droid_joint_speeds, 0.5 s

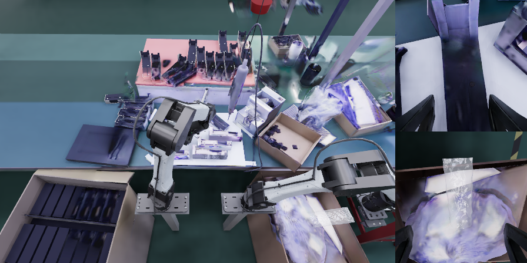R joints -94 125 89 -48 -1 -8, -24 -604 9, 1 -12 -99, -100 -8 0, 98. L joints -29 110 65 -57 -38 -106, 298 124 42, 16 61 -78, 96 -28 -2, 58. Camera -197 44 843, 54 -2 -84, -1 -100 1

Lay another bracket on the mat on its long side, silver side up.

[0.00, 0.00, 0.00, 0.00, 0.00, 0.00, 0.00, 0.01, -0.58, -0.43, 0.50, -0.04, 0.98, 0.40]
